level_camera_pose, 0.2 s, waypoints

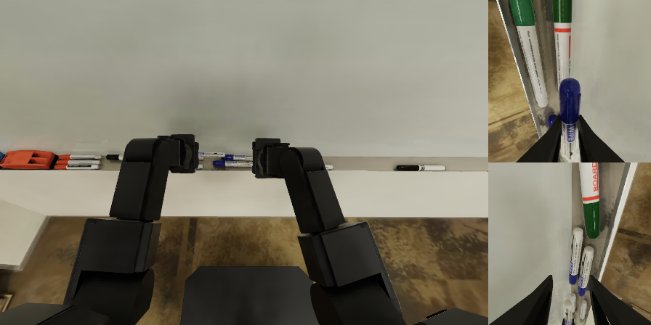R 43 544 330, -21 81 54, -1 55 -83, 38. L -148 556 346, 15 85 51, 0 -51 86, 17. Base. Camera 622, 0 87 50, 100 0 0
R511636333479581554499555417038 L463639336515585551500449586017 B500500500

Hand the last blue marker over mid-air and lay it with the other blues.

R511636333479581554499555417037 L471639337516584552500447585010
